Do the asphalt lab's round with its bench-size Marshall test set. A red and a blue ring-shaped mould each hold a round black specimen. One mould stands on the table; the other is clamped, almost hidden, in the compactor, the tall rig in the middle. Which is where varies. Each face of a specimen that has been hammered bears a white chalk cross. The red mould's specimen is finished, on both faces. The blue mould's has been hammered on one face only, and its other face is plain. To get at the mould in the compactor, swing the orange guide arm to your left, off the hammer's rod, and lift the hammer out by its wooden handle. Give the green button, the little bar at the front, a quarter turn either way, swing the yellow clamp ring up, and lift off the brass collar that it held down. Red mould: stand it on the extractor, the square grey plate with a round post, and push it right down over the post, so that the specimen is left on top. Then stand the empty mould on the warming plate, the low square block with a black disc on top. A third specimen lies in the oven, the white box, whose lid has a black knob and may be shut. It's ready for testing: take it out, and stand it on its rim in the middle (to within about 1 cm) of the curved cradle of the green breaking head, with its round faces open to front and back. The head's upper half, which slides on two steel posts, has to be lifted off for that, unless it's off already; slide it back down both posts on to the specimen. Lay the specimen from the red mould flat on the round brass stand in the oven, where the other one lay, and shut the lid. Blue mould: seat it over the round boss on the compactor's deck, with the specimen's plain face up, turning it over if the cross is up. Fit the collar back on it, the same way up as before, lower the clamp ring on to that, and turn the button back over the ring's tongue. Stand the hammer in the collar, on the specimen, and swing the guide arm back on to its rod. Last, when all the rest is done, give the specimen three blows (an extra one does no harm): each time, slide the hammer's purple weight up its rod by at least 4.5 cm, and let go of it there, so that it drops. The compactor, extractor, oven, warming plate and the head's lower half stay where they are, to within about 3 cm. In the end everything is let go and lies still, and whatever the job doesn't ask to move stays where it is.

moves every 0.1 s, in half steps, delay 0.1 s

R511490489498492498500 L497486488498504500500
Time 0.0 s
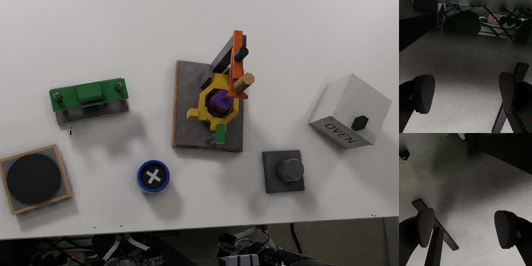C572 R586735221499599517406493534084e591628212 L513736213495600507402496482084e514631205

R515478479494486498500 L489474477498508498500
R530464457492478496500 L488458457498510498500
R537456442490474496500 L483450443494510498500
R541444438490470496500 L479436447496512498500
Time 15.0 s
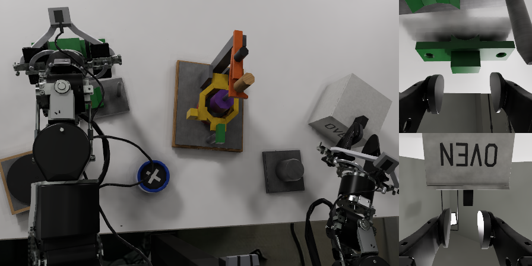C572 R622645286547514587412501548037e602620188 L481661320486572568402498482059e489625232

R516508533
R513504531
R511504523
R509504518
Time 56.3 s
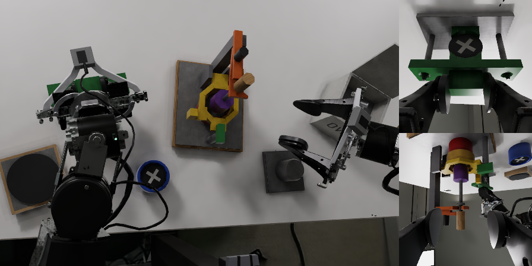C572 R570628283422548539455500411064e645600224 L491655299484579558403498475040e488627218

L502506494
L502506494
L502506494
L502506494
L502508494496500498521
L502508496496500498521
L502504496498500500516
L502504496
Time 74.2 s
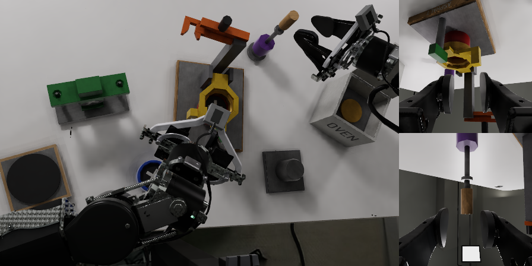C572 R583633329439544566426501432045e635601248 L540641280526573564407500537033e477617231

L557528489480460499500
L553528487480462501500
L542516492488474499500
Re508486504 L539512490490482496500
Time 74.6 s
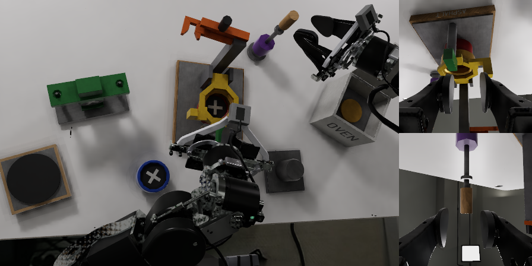C572 R583632329439544566426501432045e635600248 L547645280507579561401499513033e501630224

Re508486504 L527510489490486498500e597512441
L522510491490486498500e591506448
L518508491492492496500
L512504495496498496500
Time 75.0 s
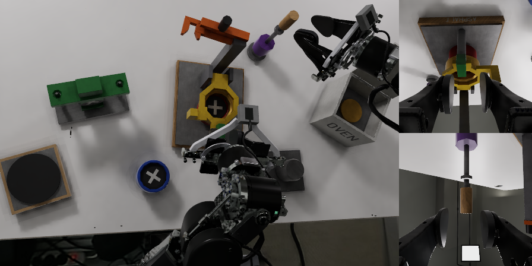C572 R583632329439544566427501432045e636599249 L550648279502583556400499505033e516632215

L504498500
hold
L504498500
L504498500
L504498502
L504498502
L504498502
L504498502
L504498502
L504498502
L504498502
L506514510502498498500
L507530518502498496500
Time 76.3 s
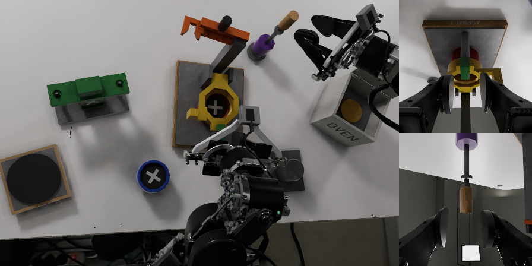C572 R583632329439544566426501432045e636599249 L551648280502582557400500505033e518632214

L503532514
L500524508e510500490
L496512506500500502494e510500490
L500506498498498500494
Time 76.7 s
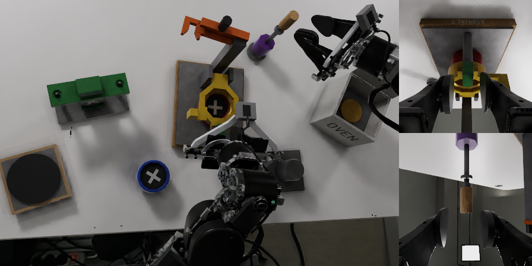C572 R583632329439544566426501432045e636599249 L551653282503582557400500504030e518632214

L502500498500500498488
L502500500500500498488
L500500500500500500488
L500500500500500500490
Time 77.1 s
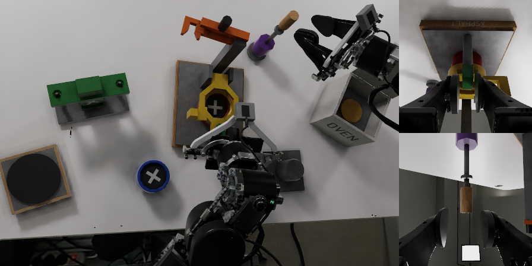C572 R583632329439544566426501432045e636599249 L551653282502582557400500503015e519632213

L504500500500500500492
L504498500500500498493
L504498500500502498495
L504498500500502498495
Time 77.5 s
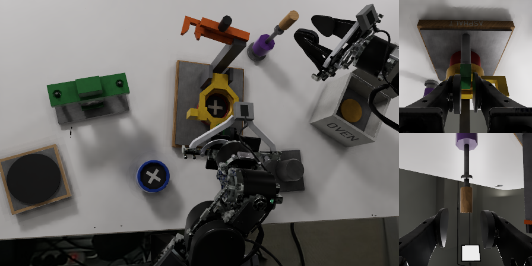C572 R583632329439544566426501432045e636599249 L551653282502582557400500503013e518632213

L504496502502512498504
L502494504502524500500
L504496502502542500500
L506496500502556500500
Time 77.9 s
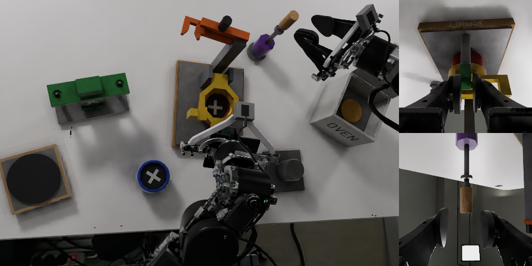C572 R583632329439544566426501432045e636599249 L551653282510582556402500518013e513632216

L504500498500566500500e408490546
L502504498500572500500e405482553
L500502498500576502500
L500500498500574500500
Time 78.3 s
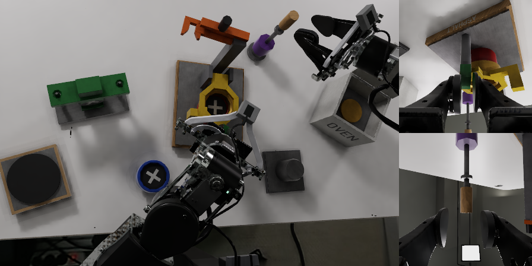C572 R583632329439544566426501432045e636599249 L551653281536582545422500562013e498629224

L500500496500572500500
L498500498500572500500
L498500498500572502500
L496500498500570502500
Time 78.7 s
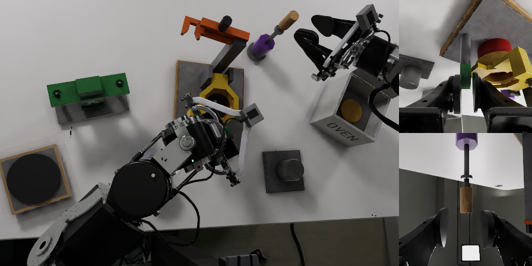C572 R583632329439544566426501432045e636599249 L552653280554582522463500593013e488623235

L496500498500560502500e465454568
L496500498500550502500e471452565
L494500500500534502500
L496500500500520502500
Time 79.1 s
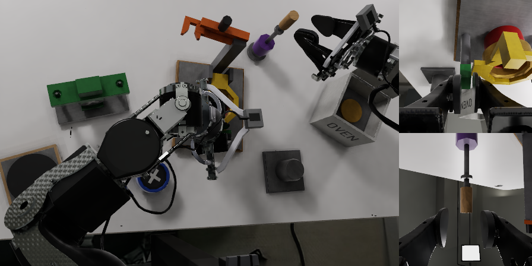C572 R583632329439544566426501432045e636599249 L552653280558582502497500600013e483617245

L496500500500514502500
L496502500500514502500e480464533
L496502500500510502500
L496502500
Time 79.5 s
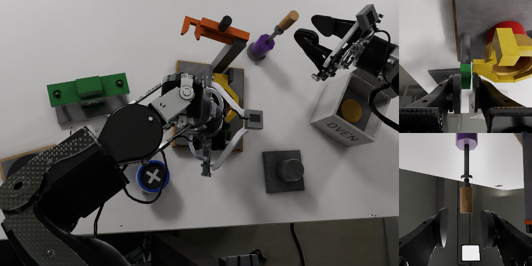C572 R583632329439544566426501432045e636599249 L552653280558582497505500600013e482613249

L496502500
hold
hold
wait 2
L498502498500500500520
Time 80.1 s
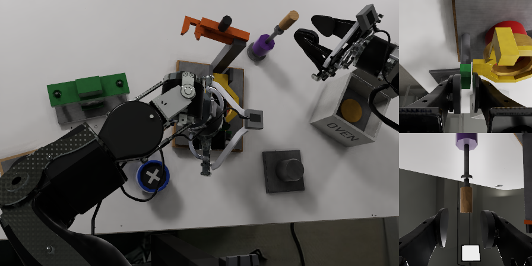C572 R583632329439544566426501432045e636599249 L552653280558582497505500600013e481612250

L498502498500500500520
L498500500500500500513
hold
hold
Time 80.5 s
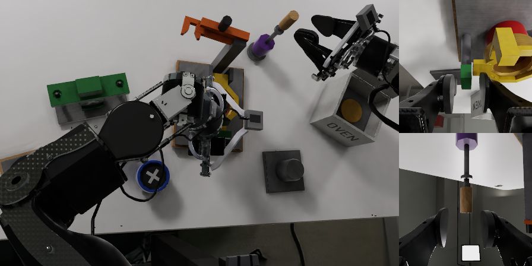C572 R583632329439544566426501432045e636599249 L552653280557582496506500600031e480611250

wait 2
L488472501502490496500
L478444501504482494500
L462450500513456483500
L452470502521430475500e427492398
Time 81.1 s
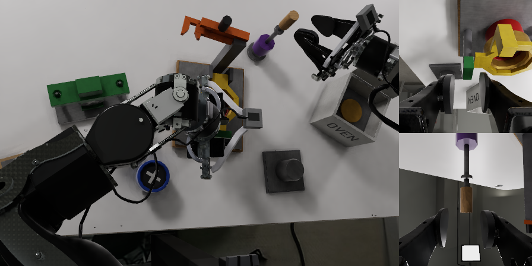C572 R583632329439544566426501432045e636599249 L549645281562578510490495599031e475610244

L424494492517422471469e422488368
L406502491515426471469
L416532498513420473482
L440562489511422473500
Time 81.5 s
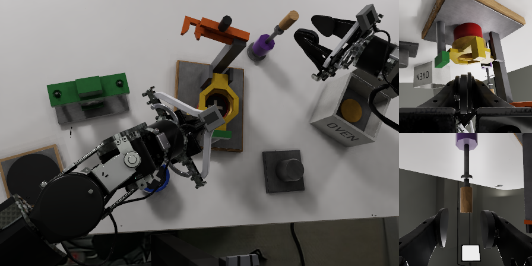C572 R583632329439544566426501432045e636599249 L534643285558557558436488576000e466610224

L483582475509436470500
L507588472509444472500
L521570473505460478500
L523550479501472484500
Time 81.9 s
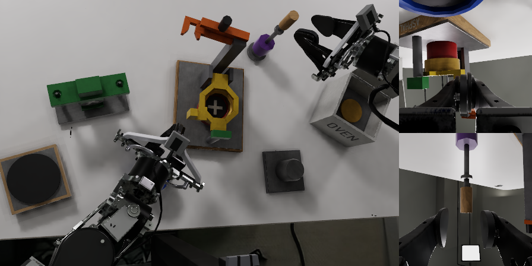C572 R583632329439544566426501432045e636599249 L532657282540543581411496546000e472616208

L514528491502482490500
L510518496502488494500
L504510498500492496500
L502504500
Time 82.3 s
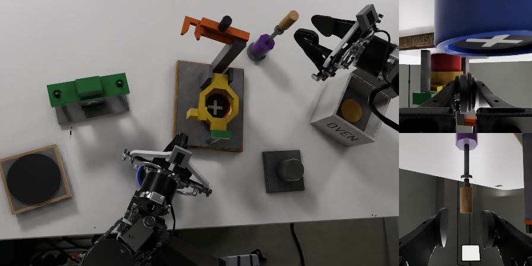C572 R583632329439544566426501432045e636599249 L534661280535540585408499538000e478620204

hold
hold
hold
L509510522
L522520541498502498500
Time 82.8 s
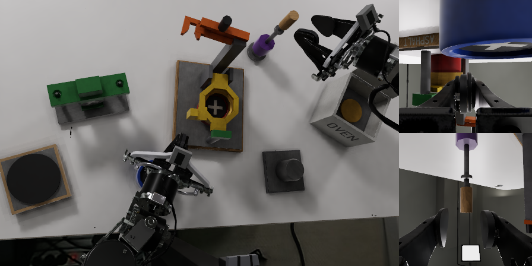C572 R583632329439544566426501432045e636599249 L534663281534540585407500537000e480622205

L527508553498502500500
L523496555
L514464541498500502500
L501440528496500504500
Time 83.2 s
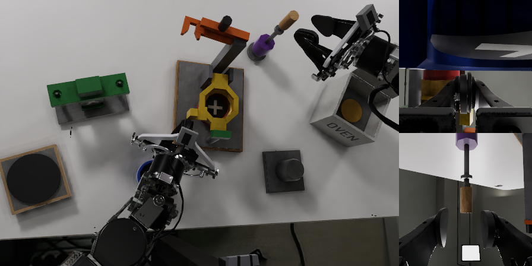C572 R583632329439544566426501432045e636599249 L537664289533544583407500537000e483624211

L501424524496500504500
L497430526492500504500
L502432536492502502500
L504432544494502504500
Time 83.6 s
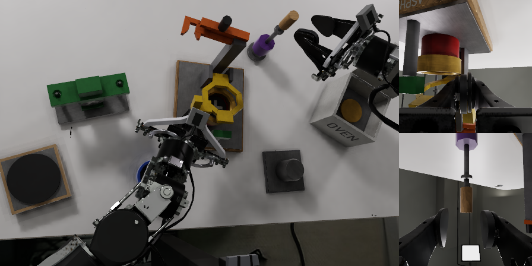C572 R583632329439544566426501432045e636599249 L538652293533552579407501537000e481623217

L503440552496502504500
L505444558496502504500
L503458564492502506500
L503466570492500506500
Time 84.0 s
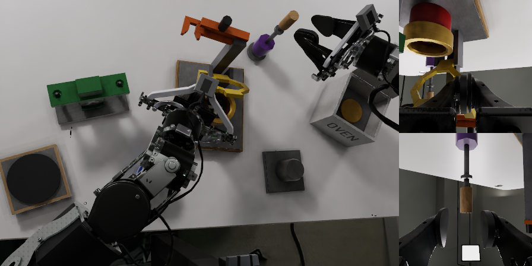C572 R583632329439544566426501432045e636599249 L539644301532559574408501539000e482622228

L501474564494498504500e525496559
L503480552496500502500
L506486534
L505488524498500500500
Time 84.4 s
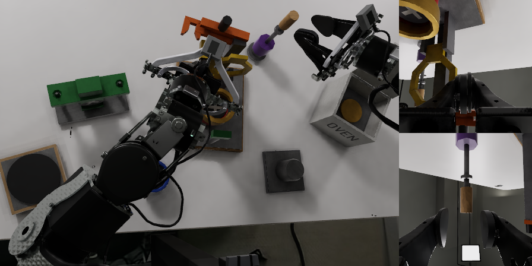C572 R583632329439544566426501432045e636599249 L539642311530563572408500538000e485621237

L503492512
L502492508
L502496504
L502496504
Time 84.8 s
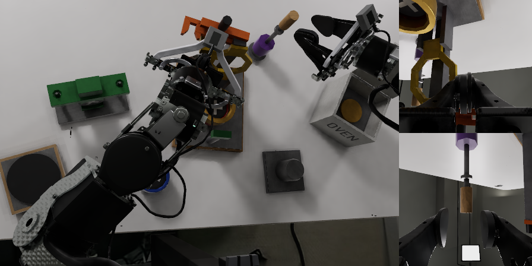C572 R583632329439544566426501432045e636599248 L539642312529564571408500538000e486621239

L502494504
L502494502
L502494504
L500494504
L502494504
L502494504
L502494504
L502494502
L502494504
R489514473492510498539 L487478477
R481530445486522495539 L474460453500504496500
R451550405480524493526 L462428468512530491500
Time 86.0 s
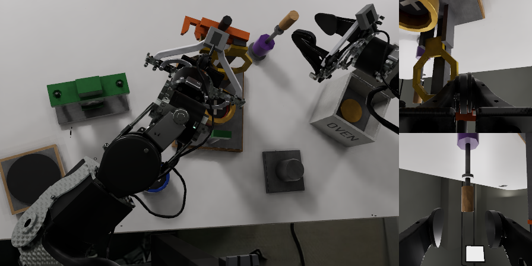C572 R581633326446546570421500439077e636601246 L538637308532563571408502540000e482619239

R433560387476526493507 L450408496525554487500
R414560380474524493500 L447396521529556487540
R402556383472526493500 L455398528525554489540
R392536409468530492500 L465428528514540497535
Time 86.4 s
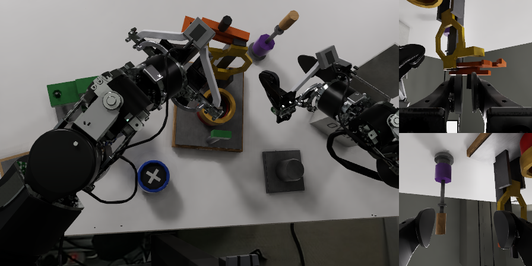C572 R571644307469562573408501460083e630609242 L534620307568547556435504576030e471610238

R385518430466532492500 L469450529508526500515
R392506459472528495500e364558533 L477472519504516502500
R403506473478524495500e352562501 L479488515502506506500
R437520485484518501500 L488500505
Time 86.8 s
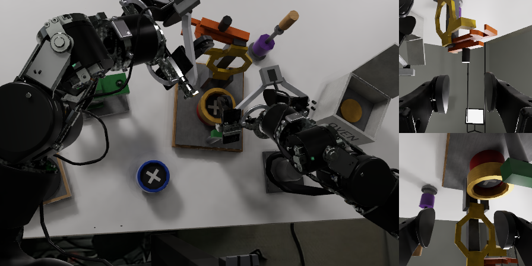C572 R555648298492576564402504482083e613618245 L529613311574545549445500583045e467604243

R455532486488506505500 L494502502
R484528497e464520468 L496502498
R494520500e466520462 L496504498e488484499
R492512496 L496504498e488484499
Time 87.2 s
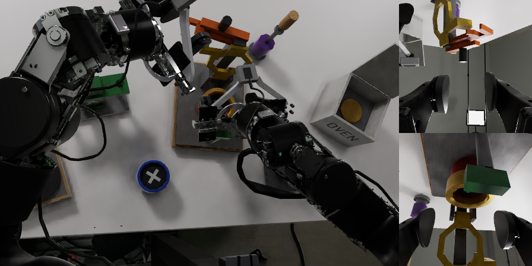C572 R550652298492579561401502484083e602623242 L529613311574546549445500584045e467603243

R494508494 L494502500
R496502498 L496500500
hold
hold
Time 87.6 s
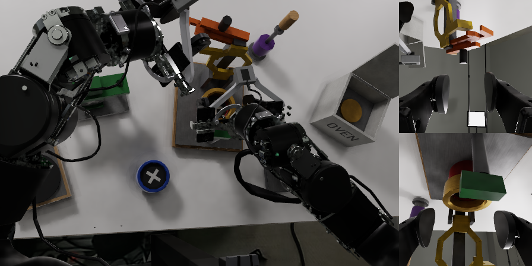C572 R550653297492580560401501485083e600624239 L529613311574547549445500584045e466602243

hold
hold
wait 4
R498518500
R496538498498500500500
